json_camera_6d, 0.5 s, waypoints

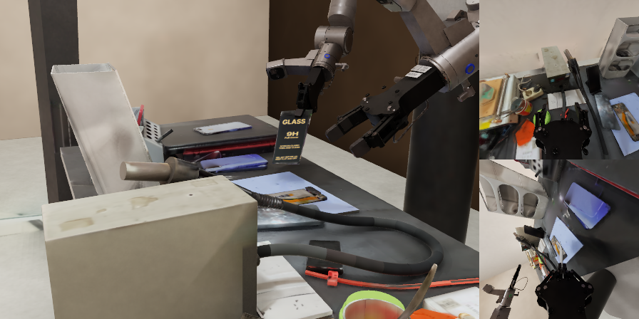R 137 -100 1150, -40 78 -49, 34 62 71, 2. L 139 -26 649, -80 60 0, -21 -27 94, 70. Camera 384, 0 -95 -30
{"right": {"position": [0.137, -0.100, 1.150], "rotation": [-0.852, -0.116, 0.510, 0.340, 0.618, 0.709], "gripper": 0.002}, "left": {"position": [0.139, -0.026, 0.649], "rotation": [-0.566, -0.749, -0.345, -0.210, -0.274, 0.938], "gripper": 0.070}}

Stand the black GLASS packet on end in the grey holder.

{"right": {"position": [-0.017, -0.183, 1.130], "rotation": [-0.482, -0.283, 0.829, 0.679, 0.477, 0.558], "gripper": 0.000}, "left": {"position": [0.139, -0.026, 0.649], "rotation": [-0.566, -0.749, -0.345, -0.210, -0.274, 0.938], "gripper": 0.070}}
